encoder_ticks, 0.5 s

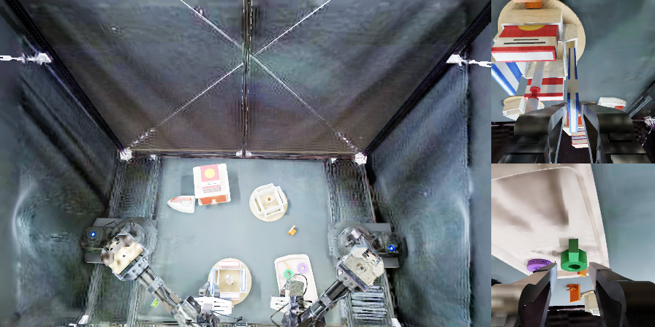R joints 46 27 9 -23 87 153, -182 -186 53, 63 -8 -77, 14 99 1, 30. L joints -40 25 -15 26 104 51, -175 109 182, 59 1 -81, 1 100 3, 10. Camera -224 9 1256, 44 -1 -90, 1 -100 2
2572,2359,2149,1790,3034,3789,30,1597,2336,1877,2346,3229,2631,10

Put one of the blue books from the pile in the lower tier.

2572,2359,2149,1790,3034,3789,30,1600,2347,1889,2345,3211,2622,0
